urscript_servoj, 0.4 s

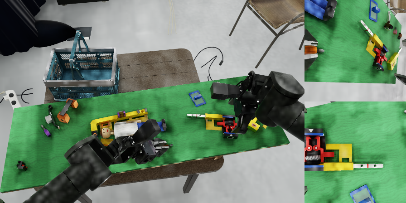R joints -48 -50 59 -91 6 48 74, 494 -305 206, 4 17 -99, 97 -24 0, 106. L joints -39 30 -66 -95 31 35 -24, 452 -51 167, 21 -74 -64, -96 -27 0, 13. Camera 143 37 937, 54 -9 -84, -17 -99 0
servoj([-0.8351, -0.8724, 1.0282, -1.5943, 0.1119, 0.8366, 1.2913]) # right
rq_move(1) # right
servoj([-0.6771, 0.5301, -1.1442, -1.6558, 0.5481, 0.6056, -0.4125]) # left
rq_move(223) # left

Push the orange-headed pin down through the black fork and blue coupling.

servoj([-0.6787, 0.5411, -1.0681, -1.7290, 0.6744, 0.7525, -0.3582]) # left
rq_move(255) # left
